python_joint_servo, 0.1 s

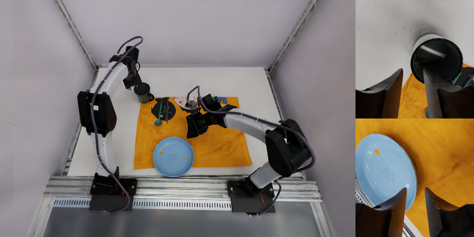R joints 36 94 57 -24 -29 6, 237 -36 78, 7 64 -76, 62 -63 -47, 30. L joints -9 122 111 -53 -16 -31, 488 265 126, 43 23 -87, 43 -90 -2, 33. Camera -111 16 850, 49 1 -87, 2 -100 0
right.servo_j([0.620, 1.639, 1.000, -0.425, -0.500, 0.099])
right.gripper.move(0.030)
left.servo_j([-0.152, 2.127, 1.942, -0.932, -0.281, -0.535])
left.gripper.move(0.033)

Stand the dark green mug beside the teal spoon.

right.servo_j([0.618, 1.661, 0.985, -0.412, -0.520, 0.098])
left.gripper.move(0.034)
